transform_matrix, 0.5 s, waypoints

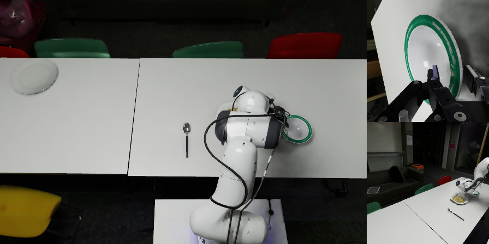R 530 -373 45, -26 -77 -58, 16 56 -81, 40. Camera -121 142 1363, 46 1 -89, 0 -100 -1
matrix: -0.952 0.163 -0.258 0.530 0.305 0.558 -0.772 -0.373 0.018 -0.814 -0.581 0.045; gripper: 0.040

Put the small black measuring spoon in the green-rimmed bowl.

matrix: -0.951 0.161 -0.263 0.530 0.308 0.561 -0.769 -0.313 0.024 -0.812 -0.583 0.095; gripper: 0.060
